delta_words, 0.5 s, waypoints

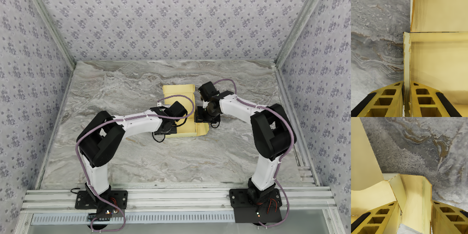R 126 900 528, -20 96 22, 98 19 5, 37. L -49 909 490, -4 91 41, 100 2 6, 6. Camera 942, 0 86 52, 100 0 0

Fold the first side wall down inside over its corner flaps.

R right 5 up 5 away 2 cw 1 close 7 L right 0 tipaway 0 close 6
